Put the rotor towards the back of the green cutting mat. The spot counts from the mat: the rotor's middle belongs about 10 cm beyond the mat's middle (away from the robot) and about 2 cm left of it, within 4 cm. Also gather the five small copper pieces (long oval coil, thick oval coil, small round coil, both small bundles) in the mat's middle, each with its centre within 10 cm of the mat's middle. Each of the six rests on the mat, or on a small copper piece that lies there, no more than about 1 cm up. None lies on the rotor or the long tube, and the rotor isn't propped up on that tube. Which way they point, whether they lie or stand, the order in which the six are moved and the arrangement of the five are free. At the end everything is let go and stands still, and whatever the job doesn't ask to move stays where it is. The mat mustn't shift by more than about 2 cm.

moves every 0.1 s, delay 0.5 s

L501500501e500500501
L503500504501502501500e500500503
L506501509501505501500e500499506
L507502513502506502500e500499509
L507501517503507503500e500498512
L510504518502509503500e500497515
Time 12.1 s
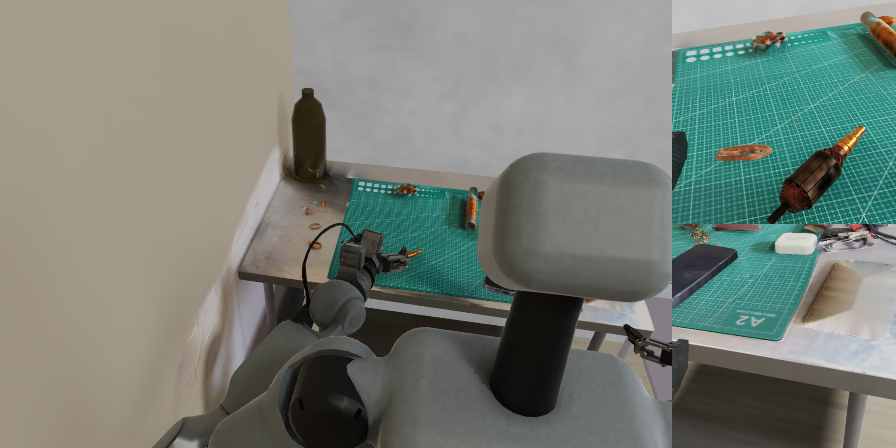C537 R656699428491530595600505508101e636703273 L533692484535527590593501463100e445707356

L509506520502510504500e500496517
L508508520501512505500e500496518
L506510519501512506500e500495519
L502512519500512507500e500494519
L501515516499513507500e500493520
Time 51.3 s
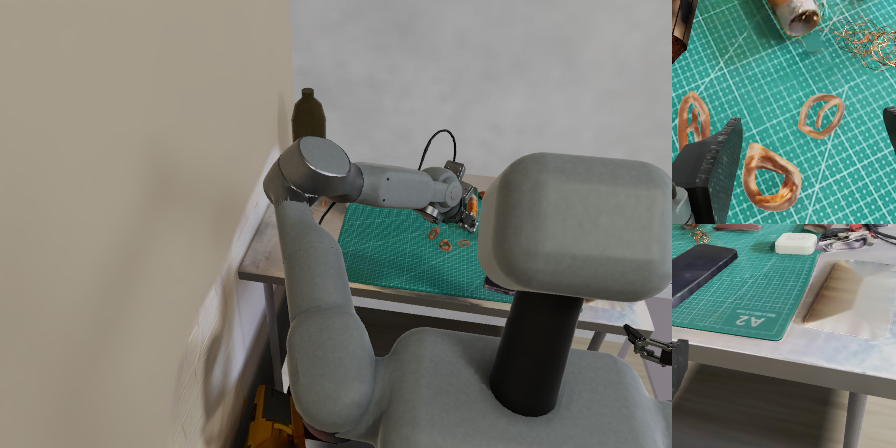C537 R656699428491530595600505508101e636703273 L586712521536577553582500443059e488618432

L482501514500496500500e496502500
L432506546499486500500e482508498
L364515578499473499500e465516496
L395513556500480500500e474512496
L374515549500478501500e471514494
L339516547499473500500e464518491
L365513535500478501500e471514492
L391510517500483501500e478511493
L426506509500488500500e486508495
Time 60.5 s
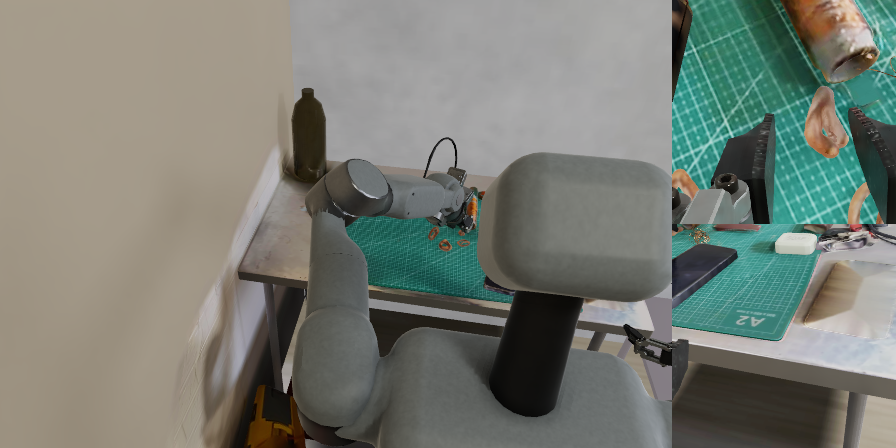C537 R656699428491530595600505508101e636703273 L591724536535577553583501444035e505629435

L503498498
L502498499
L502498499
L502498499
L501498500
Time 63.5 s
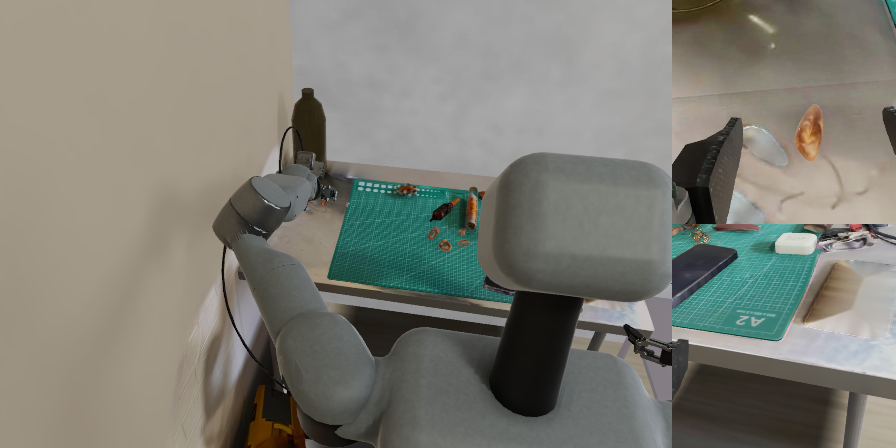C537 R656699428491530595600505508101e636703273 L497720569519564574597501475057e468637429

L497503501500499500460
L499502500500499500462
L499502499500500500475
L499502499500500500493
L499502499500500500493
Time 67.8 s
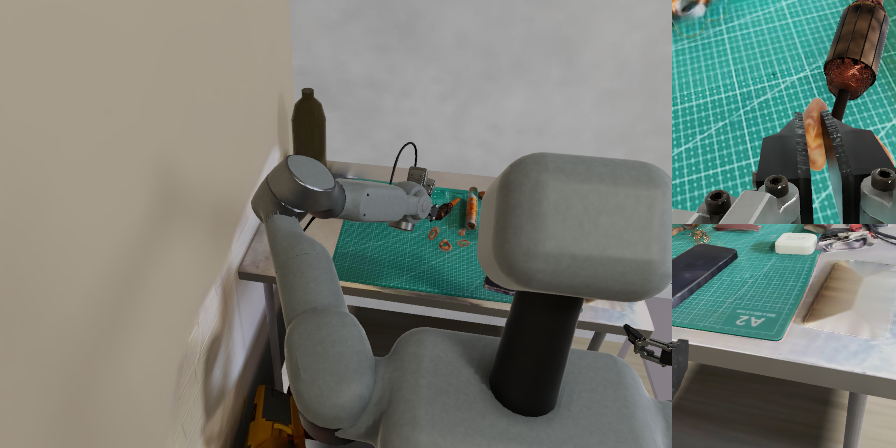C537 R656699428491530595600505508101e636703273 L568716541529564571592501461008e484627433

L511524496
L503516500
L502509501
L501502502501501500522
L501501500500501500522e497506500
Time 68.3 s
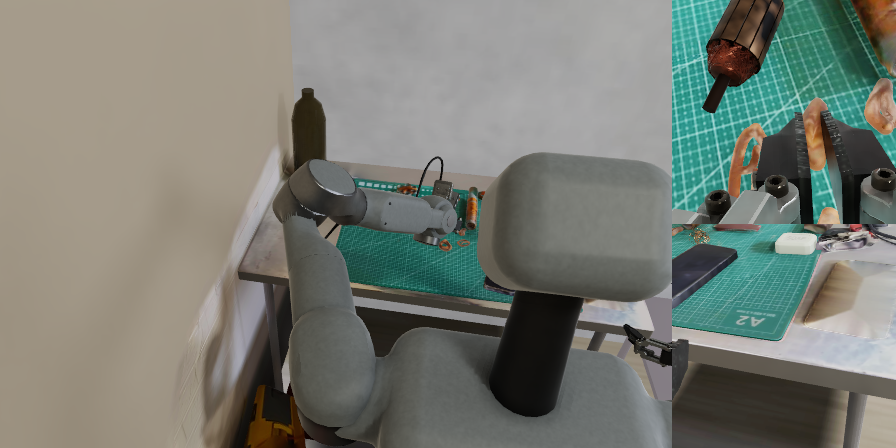C537 R656699428491530595600505508101e636703273 L583722535531565570591501459008e492631435

L501501500500500500517e497505500
L501502500500500500505
L501502499
hold
hold
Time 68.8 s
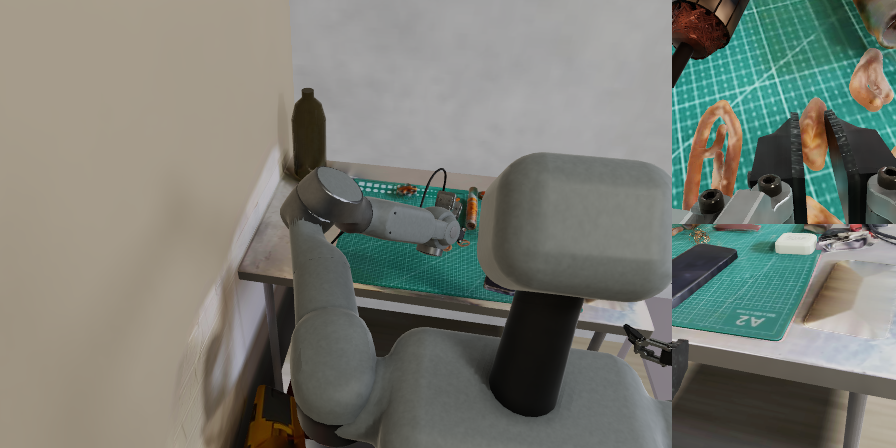C537 R656699428491530595600505508101e636703273 L584728534531564570591501459017e495634436

L500486496499500500540
L498471493499500500540
L497452489500500500540
L495444484500500500531
L497442480499501500519
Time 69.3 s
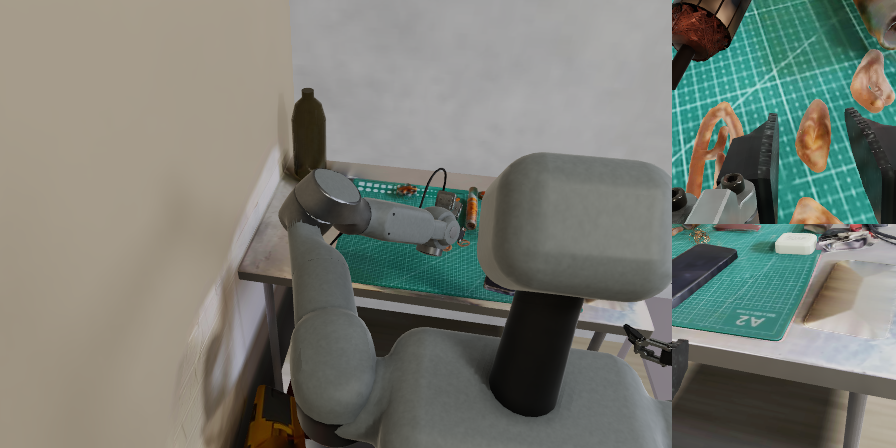C537 R656699428491530595600505508101e636703273 L584728534531564570591501459028e494634436

L496443479499501500509
L496446481499500500500
L496450482
L499469490
L501487497
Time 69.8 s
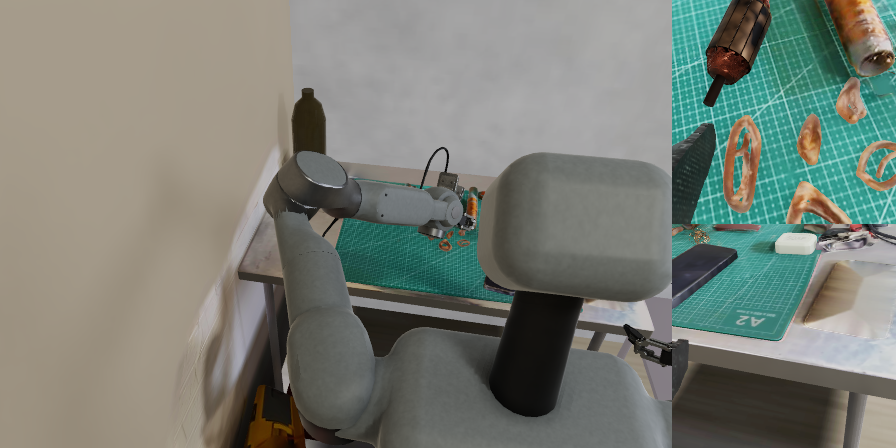C537 R656699428491530595600505508101e636703273 L582711528530567568591501459084e487624433

hold
hold
hold
hold
hold
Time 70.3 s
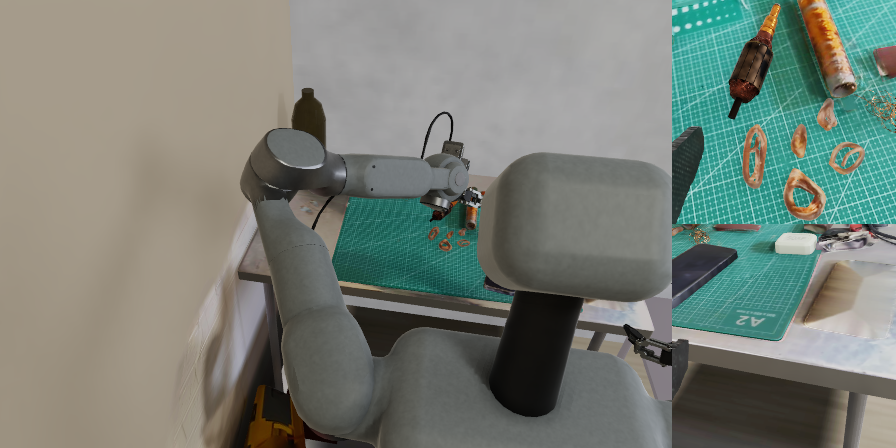C537 R656699428491530595600505508101e636703273 L580691521530568567591501459089e480612428

hold
hold
hold
hold
hold
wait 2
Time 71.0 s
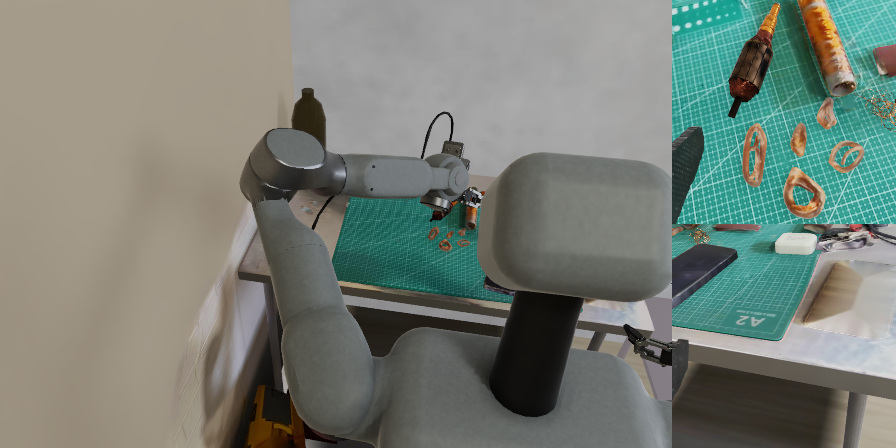C537 R656699428491530595600505508101e636703273 L580691521530568567591501459089e480612428

hold
hold
hold
hold
hold
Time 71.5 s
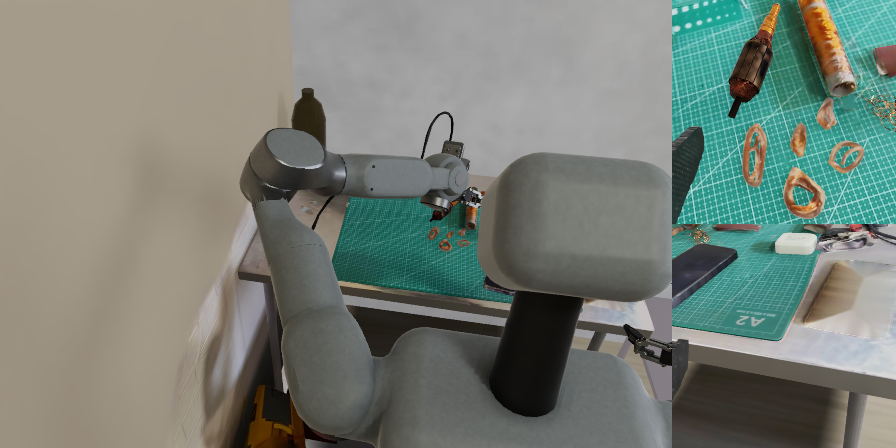C537 R656699428491530595600505508101e636703273 L580691521530568567591501459089e480612428

done
